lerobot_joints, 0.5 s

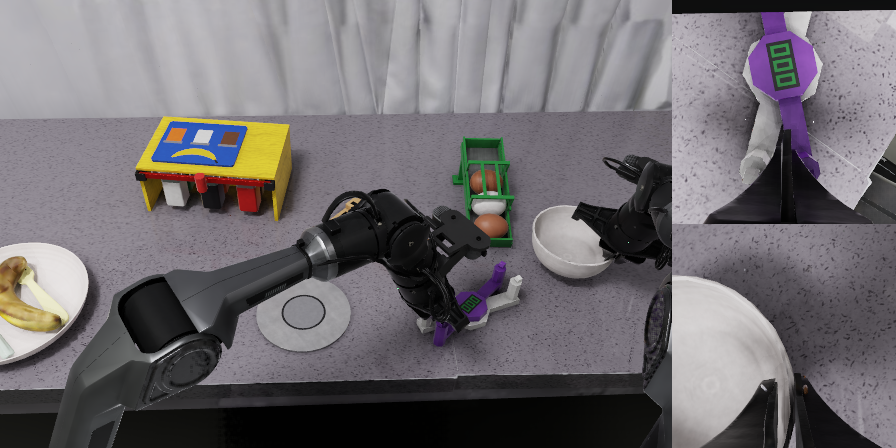R joints -18 93 -71 4 47 14, 383 -405 68, 43 -11 -90, -52 -84 -15, 9. L joints -56 120 -110 -1 61 1, 282 -137 58, 22 -35 -91, -83 -55 1, 0. Camera -251 0 726, 72 0 -69, 0 -100 0
{"right_j1.pos": -17.7, "right_j2.pos": 92.6, "right_j3.pos": -71.3, "right_j4.pos": 3.6, "right_j5.pos": 47.5, "right_j6.pos": 14.5, "right_grip.pos": 9, "left_j1.pos": -56.1, "left_j2.pos": 119.7, "left_j3.pos": -110.5, "left_j4.pos": -0.9, "left_j5.pos": 61.0, "left_j6.pos": 0.9, "left_grip.pos": 0}

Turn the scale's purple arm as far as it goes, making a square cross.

{"right_j1.pos": -17.7, "right_j2.pos": 92.6, "right_j3.pos": -71.3, "right_j4.pos": 3.6, "right_j5.pos": 47.5, "right_j6.pos": 14.5, "right_grip.pos": 0, "left_j1.pos": -56.1, "left_j2.pos": 119.6, "left_j3.pos": -106.5, "left_j4.pos": -1.0, "left_j5.pos": 57.4, "left_j6.pos": 1.0, "left_grip.pos": 0}
